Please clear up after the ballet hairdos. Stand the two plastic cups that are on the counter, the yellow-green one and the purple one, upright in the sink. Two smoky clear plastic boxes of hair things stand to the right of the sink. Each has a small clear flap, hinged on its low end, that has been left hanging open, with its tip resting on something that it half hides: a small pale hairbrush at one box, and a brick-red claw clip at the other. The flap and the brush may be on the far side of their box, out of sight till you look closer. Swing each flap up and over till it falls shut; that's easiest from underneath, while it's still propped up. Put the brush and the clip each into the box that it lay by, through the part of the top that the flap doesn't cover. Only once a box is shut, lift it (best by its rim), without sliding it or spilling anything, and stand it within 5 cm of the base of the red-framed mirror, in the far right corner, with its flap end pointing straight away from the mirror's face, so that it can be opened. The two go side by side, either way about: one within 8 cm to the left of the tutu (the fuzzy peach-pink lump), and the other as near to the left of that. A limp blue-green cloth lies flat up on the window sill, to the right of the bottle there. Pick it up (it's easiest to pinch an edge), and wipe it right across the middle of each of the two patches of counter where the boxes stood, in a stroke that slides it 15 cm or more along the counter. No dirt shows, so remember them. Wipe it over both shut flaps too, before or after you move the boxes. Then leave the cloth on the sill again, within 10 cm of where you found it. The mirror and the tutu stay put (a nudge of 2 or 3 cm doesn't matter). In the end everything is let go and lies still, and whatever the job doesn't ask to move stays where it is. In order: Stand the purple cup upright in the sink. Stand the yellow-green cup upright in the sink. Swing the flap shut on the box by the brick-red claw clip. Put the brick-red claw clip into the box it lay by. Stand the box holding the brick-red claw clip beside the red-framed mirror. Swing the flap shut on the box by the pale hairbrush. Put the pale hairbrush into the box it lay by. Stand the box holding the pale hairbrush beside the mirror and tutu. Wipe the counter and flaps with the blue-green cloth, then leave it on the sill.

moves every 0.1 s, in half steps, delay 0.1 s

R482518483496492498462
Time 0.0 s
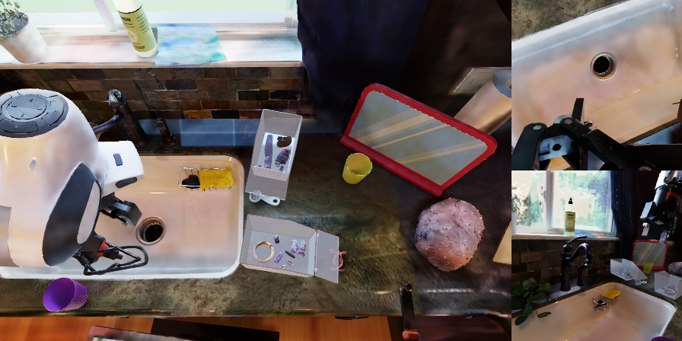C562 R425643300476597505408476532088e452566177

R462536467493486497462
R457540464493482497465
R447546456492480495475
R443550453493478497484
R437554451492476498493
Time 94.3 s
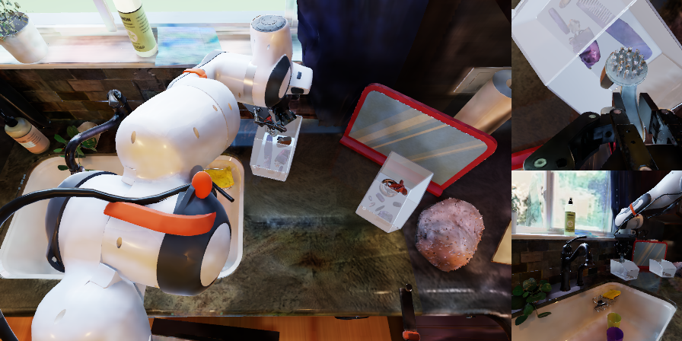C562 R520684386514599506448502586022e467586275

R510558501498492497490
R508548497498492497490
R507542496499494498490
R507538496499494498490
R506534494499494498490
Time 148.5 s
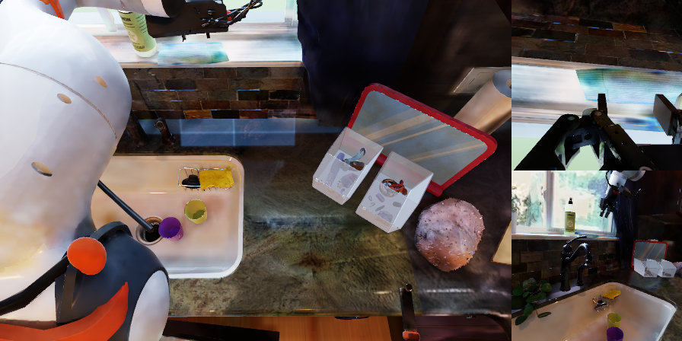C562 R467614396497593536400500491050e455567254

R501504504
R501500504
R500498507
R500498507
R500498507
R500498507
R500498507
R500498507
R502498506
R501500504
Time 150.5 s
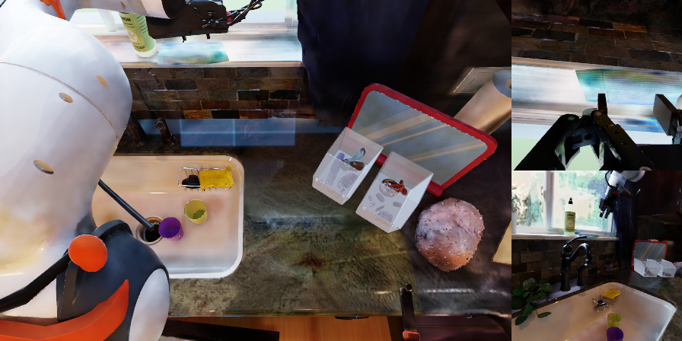C562 R467614397497593536400500491050e455568254

hold
hold
hold
hold
hold
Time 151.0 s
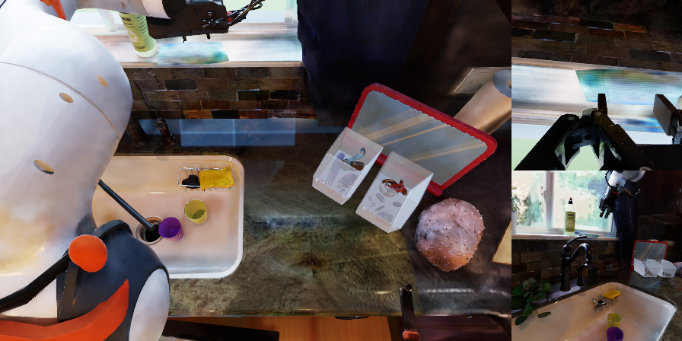C562 R467614397497593536400500491050e455568254

hold
hold
hold
hold
hold
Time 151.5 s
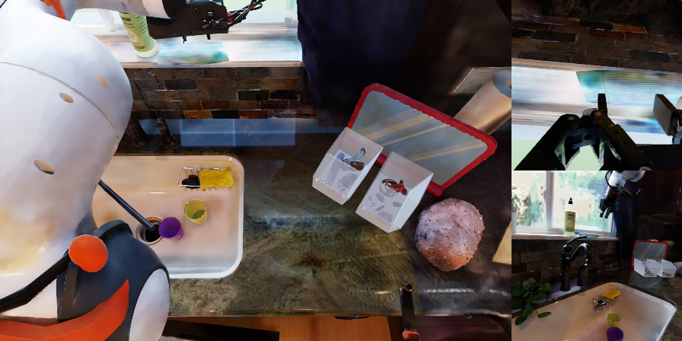C562 R468615396497593536400500491050e455568254

done
